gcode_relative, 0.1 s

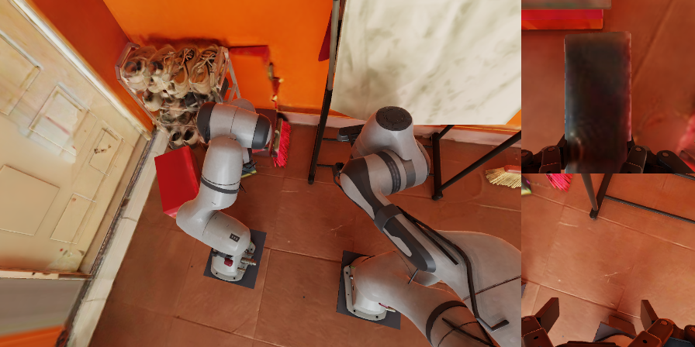R 276 -130 526, 8 3 -100, 34 -94 0, 88. L 413 420 89, -8 15 -98, 88 47 0, 55. Camera -106 -2 1326, 37 20 -91, 24 -96 -12

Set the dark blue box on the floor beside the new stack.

T2 G91 G1 X0.0 Y0.0 Z0.0 A0.0 B0.0 C0.0 S16.0
